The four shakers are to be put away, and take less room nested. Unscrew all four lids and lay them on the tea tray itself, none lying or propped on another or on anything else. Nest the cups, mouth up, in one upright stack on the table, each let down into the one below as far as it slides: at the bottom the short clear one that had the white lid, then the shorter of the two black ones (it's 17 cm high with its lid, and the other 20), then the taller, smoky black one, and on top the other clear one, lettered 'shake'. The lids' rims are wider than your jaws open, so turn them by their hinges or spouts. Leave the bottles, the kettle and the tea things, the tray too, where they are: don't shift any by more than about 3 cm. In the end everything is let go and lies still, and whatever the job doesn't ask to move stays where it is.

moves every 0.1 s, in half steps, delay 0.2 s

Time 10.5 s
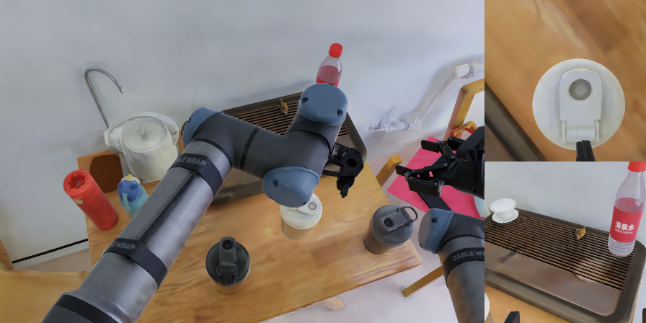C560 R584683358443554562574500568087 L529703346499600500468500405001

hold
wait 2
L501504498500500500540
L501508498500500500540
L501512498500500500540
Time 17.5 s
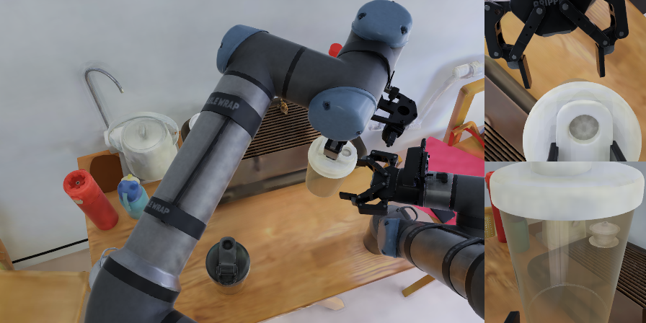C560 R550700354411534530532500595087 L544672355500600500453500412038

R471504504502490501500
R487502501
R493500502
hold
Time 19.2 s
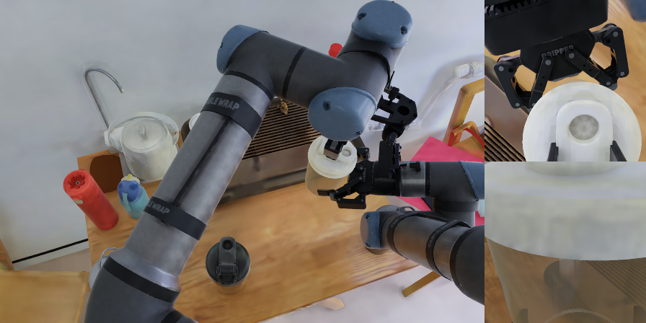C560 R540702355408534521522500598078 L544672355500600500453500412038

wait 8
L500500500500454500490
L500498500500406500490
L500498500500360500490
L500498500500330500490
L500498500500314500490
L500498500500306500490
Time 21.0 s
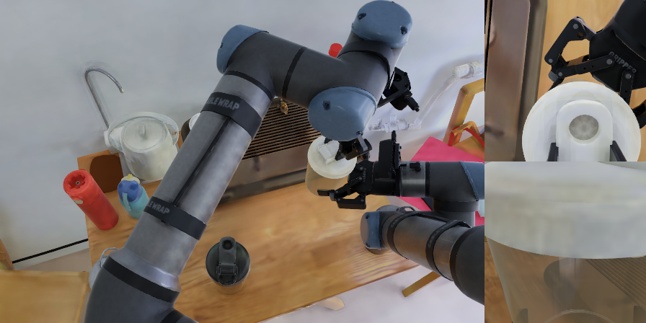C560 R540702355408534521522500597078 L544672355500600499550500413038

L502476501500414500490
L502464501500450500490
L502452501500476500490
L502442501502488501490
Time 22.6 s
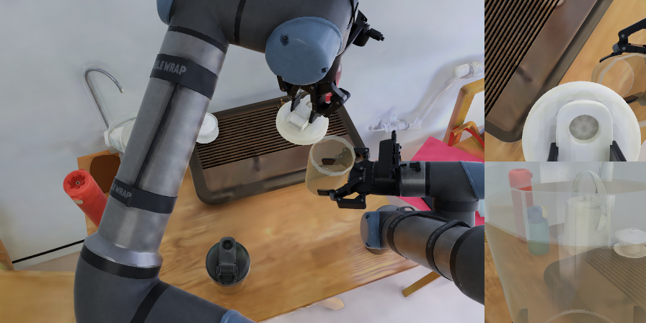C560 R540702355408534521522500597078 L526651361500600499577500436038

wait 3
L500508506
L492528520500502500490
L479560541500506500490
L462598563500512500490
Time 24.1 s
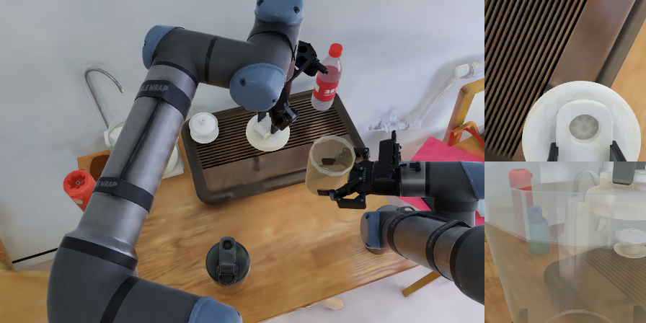C560 R540702355408534521522500598078 L511687379500600499567499426038

L383706486502524501490
L390688474502524501490
L405658467500520500490
L428616470500516500490
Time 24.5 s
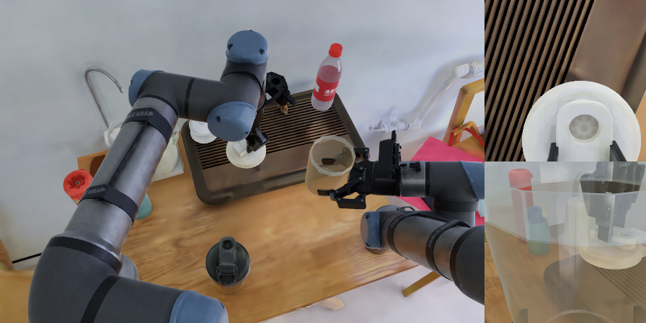C560 R540702355408534521522500598078 L498711380500600500559500419038

L453572477500510500490
L472540485
L486518492
L493506497
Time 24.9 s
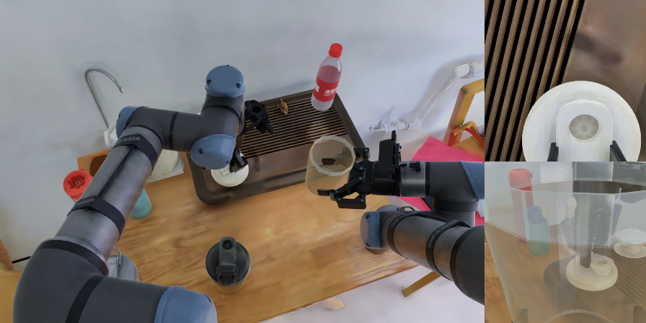C560 R540702355408534521522500598078 L489727377500600499554500416038

L496500499
hold
hold
hold
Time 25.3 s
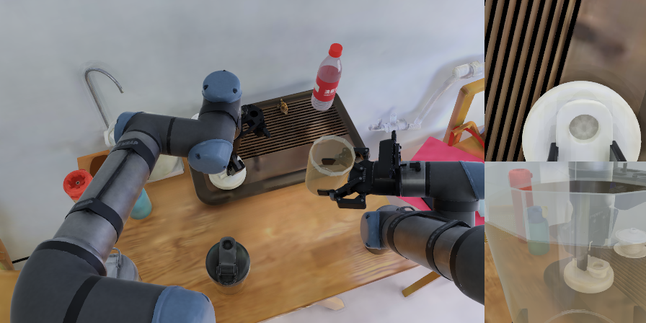C560 R540702355408534521522500598078 L487729376500600500553500415038

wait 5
L500506500
L500512500
L500512500500500500521
L500512500500500500521
L500510500500500500521
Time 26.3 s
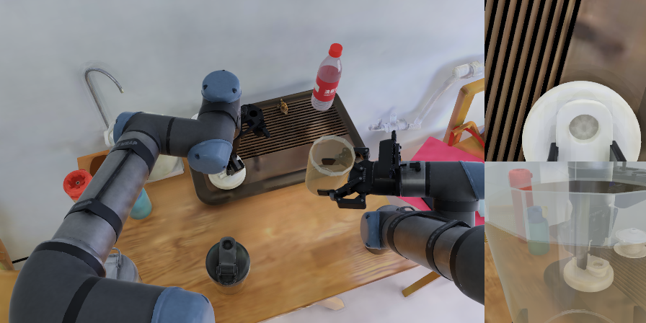C560 R540702355408534521522500598078 L487728376500600500553500415038

L500508500500500500521
L500476500500500500516
L500442500
L501442498
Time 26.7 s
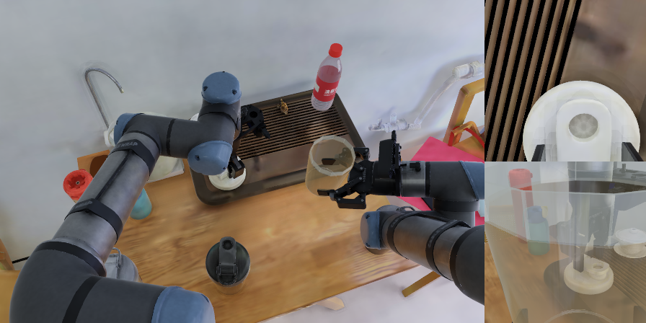C560 R540702355408534521522500598078 L487729376500600500553500415058

L502444501
L502462501
L502476501
L501484503
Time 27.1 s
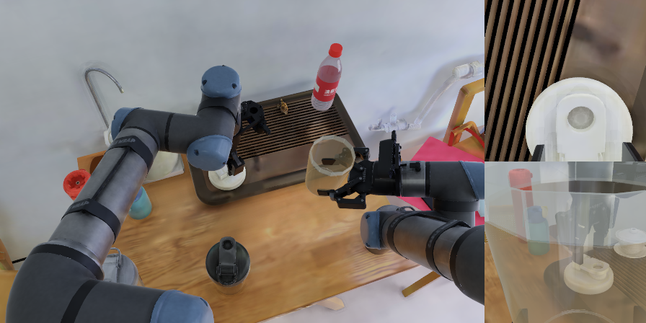C560 R540702355408534521522500598078 L487725376500600500553500415059

L501488503
L499490502
L500492500
L500496500
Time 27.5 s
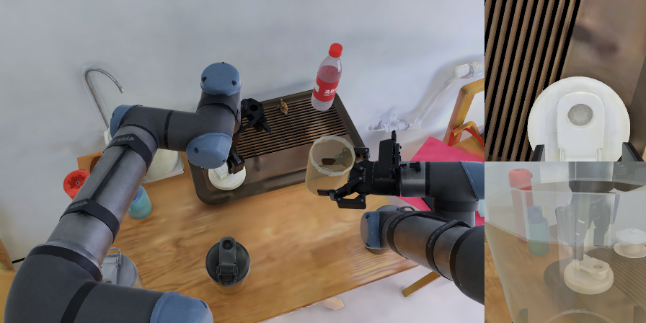C560 R540702355408534521522500598078 L487723376500600500553500415059

hold
hold
hold
hold
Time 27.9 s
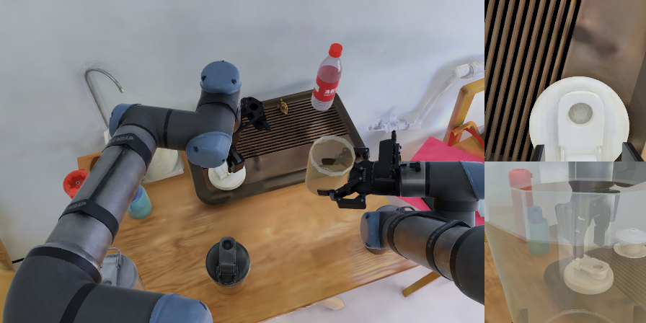C560 R540702355408534521522500597078 L487722376500600500553500415059

R511500504500502500490
R543502517500512500490
R593500532500524500490
R651500547500538500490
R710500550500552500490
R760500544500564500490
R714500530500552500490
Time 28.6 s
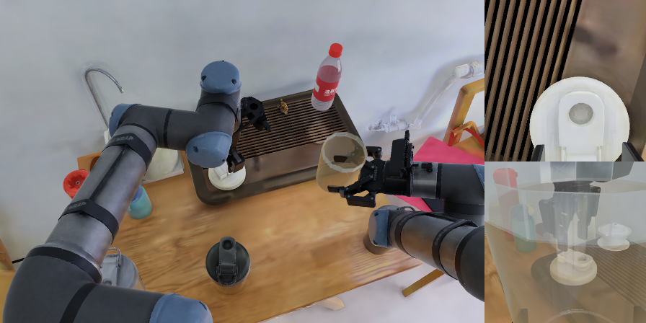C560 R549702358410534528530500595078 L487722376500600500553500415059

R736500513500558500490
R747500494500560500490
R764498475500564500490
R710498475500550500490
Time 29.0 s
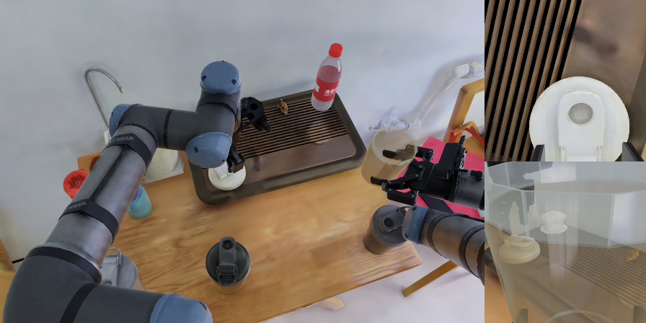C560 R577702363420534549552500585078 L487722376500600500553500415059

R698498462500548500490
R669498457500542500490
R638500462500534500490
R595500471500524500490
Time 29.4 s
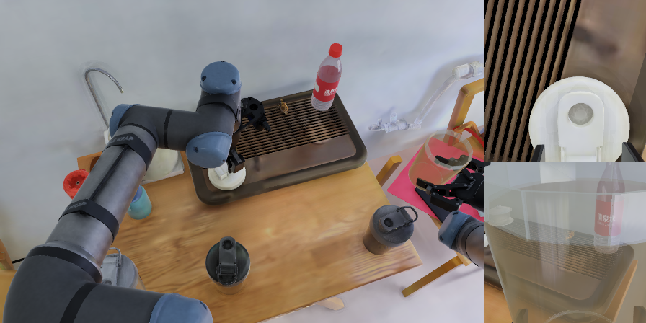C560 R605702360433534566570501571078 L487722376500600500553500415059

R559500482502514501490
R532500491502508501490
R517500496
R509500499
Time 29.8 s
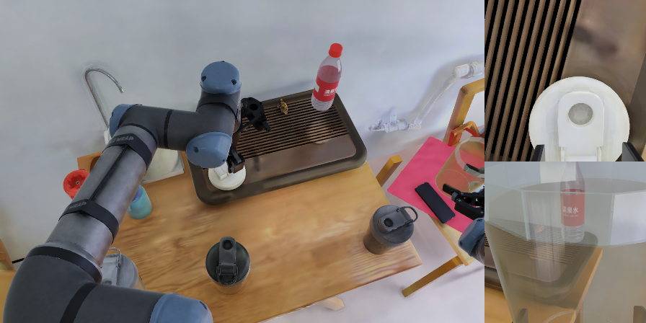C560 R618702356441534573578501562078 L487722376500600500553500415059

R504500500
hold
hold
hold
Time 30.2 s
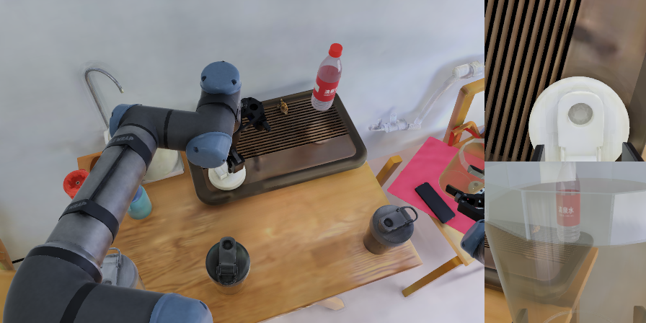C560 R619702356442534574579500561078 L487722376500600500553500415059

hold
L527494496
L603478485500502500500
L709454460500506500500
L695458463
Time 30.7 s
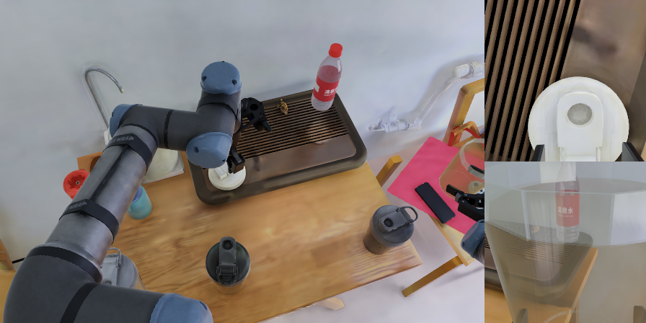C560 R619702356442534574579500561078 L488722376500600500553500415059

L781440424500508500500
L721452434
L795436384500508500500
L729450403
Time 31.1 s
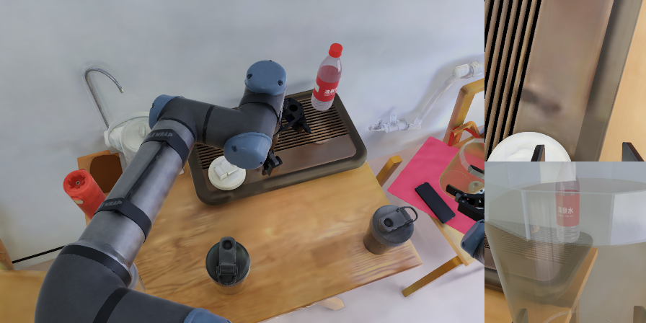C560 R619702356442534574579500561078 L512717371500600500551500414059

L789436349500508500500
L720450378
L755440334500506500500
L689456368
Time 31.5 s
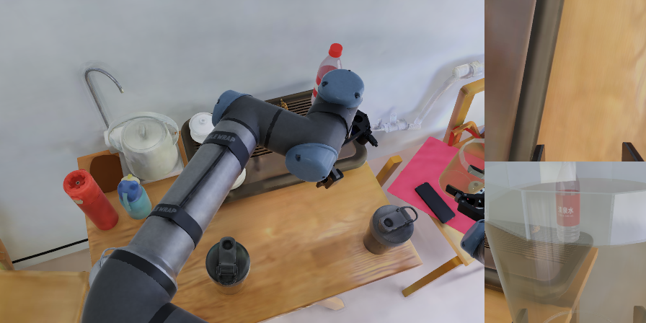C560 R619702356442534574579500561078 L544710358500600500548500412059

L696452347500506500500
L662460362
L618470396
L576480431
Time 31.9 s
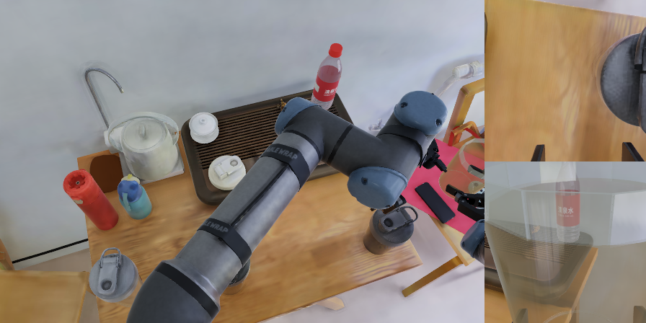C560 R619702356442534574579500561078 L569703341500600500546500411059

L541490460
L520496482
L510498491
L504500495
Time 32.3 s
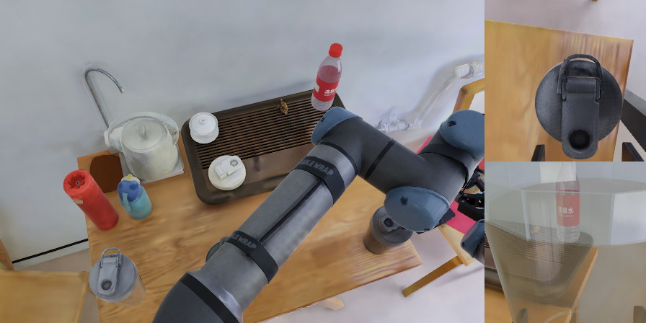C560 R619702356442534574579500561078 L581701331500600500545500411059

hold
hold
hold
hold
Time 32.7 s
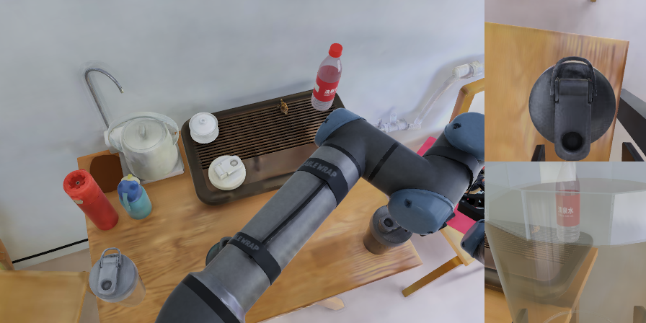C560 R619702356442534574579500561078 L582700330500600500545500411059

hold
L502510505
L503520510500502500500
L506530513
L508538514500506500500
L509542514
L509544514500506500500
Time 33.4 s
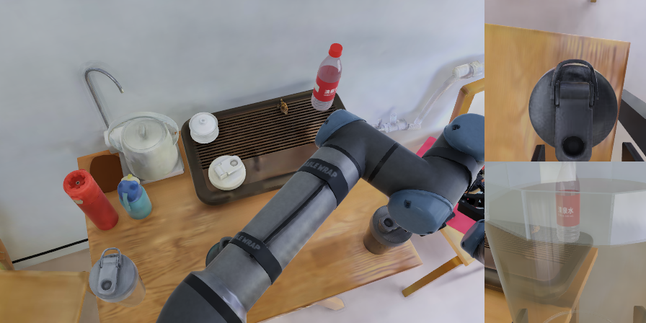C560 R619702356442534574579500561078 L582702331500600500544500410059

L510544513
L510544513
L511546511
L510546508
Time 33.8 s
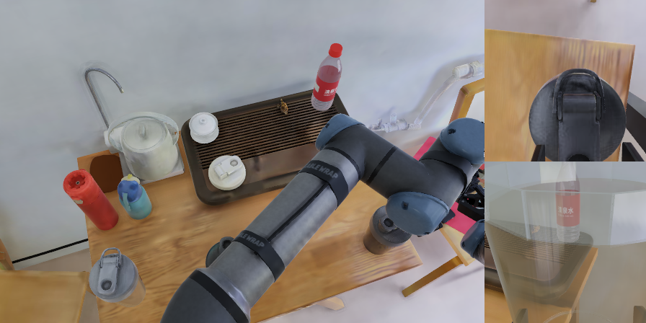C560 R619702356442534574579500561078 L583707332500600500542500409059

L509538506500502500492
L505530504500502500492
L504520501500502500460
L502512501500500500460
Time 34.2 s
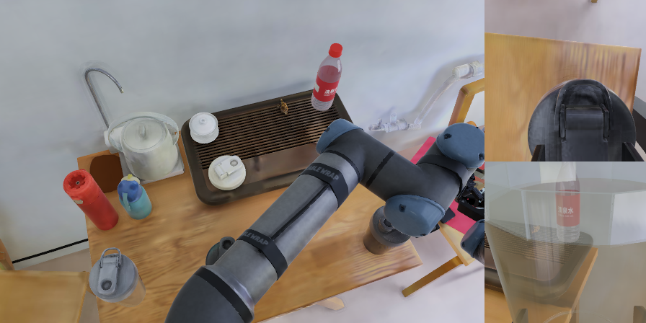C560 R619702356442534574579500561078 L584712333500600500542500409059

L501506498500500500460
L501504498500500500460
L501502498500500500464
L500500500497500501467
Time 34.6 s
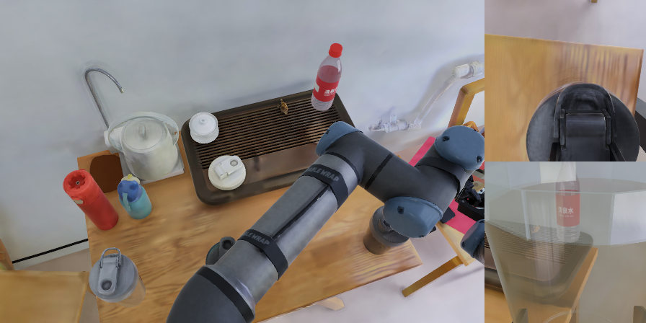C560 R619702356442534574579500561078 L585714334500600500541500409035

L481464499497500501467
L461428500497500501467
L425404500500488500490
L392384503501476498490
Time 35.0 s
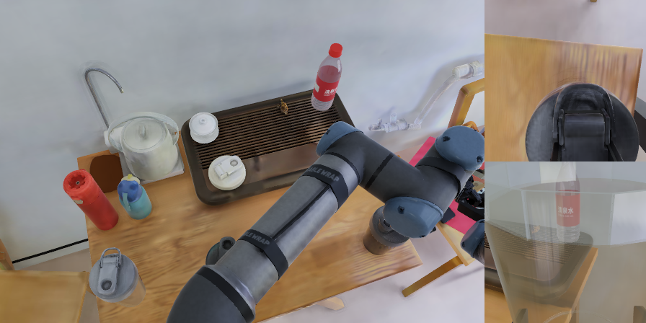C560 R619702356442534574579500561078 L584714333500600500541500409034

L366382501501464498490
L388412501500468500490
L380414500500464500490
L373412500500460500490
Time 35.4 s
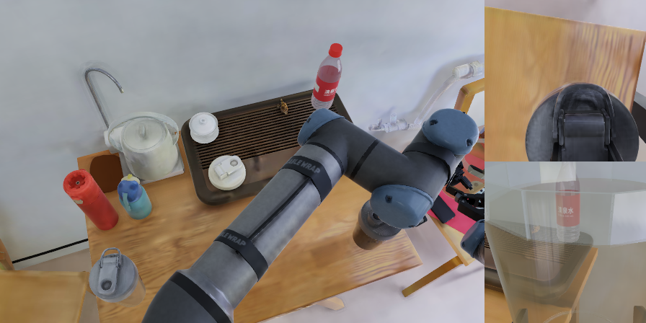C560 R619702356442534574579500561078 L573702334500600499548500412034

L360406501500456500490
L349398501502452501490
L382420501503462499490
L380418500503462499490
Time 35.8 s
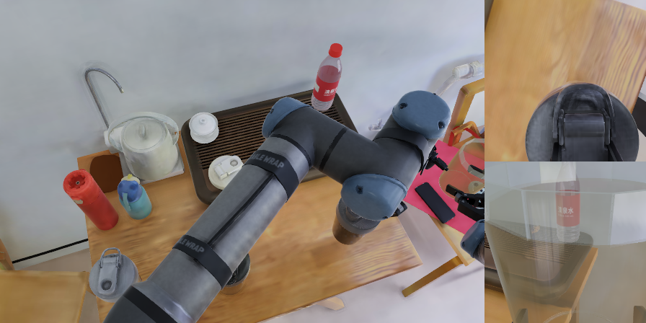C560 R619702356442534574579500561078 L559692334500600499562500421034

L378420499501460498490
L369414500500456500490
L363408500500452500490
L361406499500450500490
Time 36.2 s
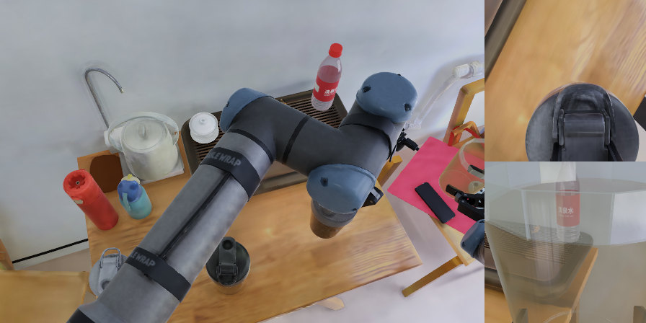C560 R619702356442534574579500561078 L544682334500600500574500433034

L359406498500448500490
L359406498500448500490
L391428498500460500490
L425450499500472500490
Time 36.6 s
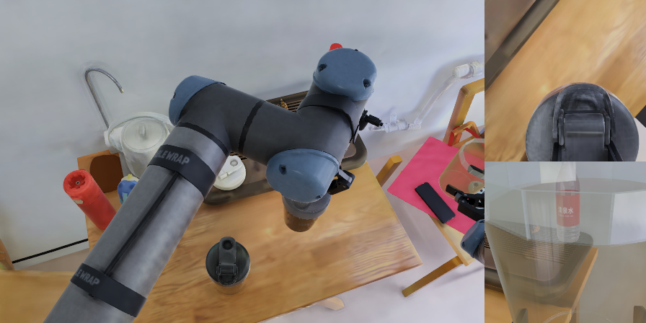C560 R619702356442534574579500561078 L527672334500600500586500449034

L458470498500484500490
L477482498500492500490
L488488497
L494490498
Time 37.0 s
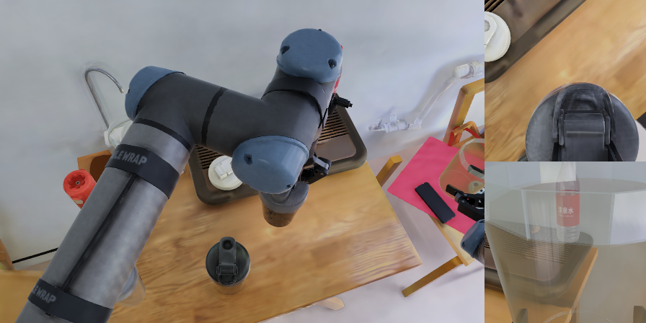C560 R619702356442534574579500561078 L517666334500600499592500461034

L496492499
L498494499
hold
hold
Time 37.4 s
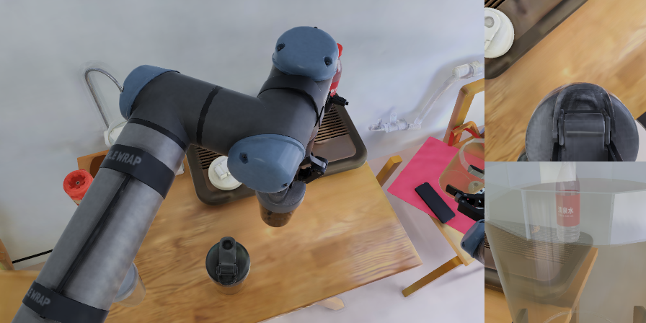C560 R619702356442534574579500561078 L516665334500600499593500462034

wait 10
R490504505498496499490
R462516515498488499490
R417534530499474497490
R365556544499456497490
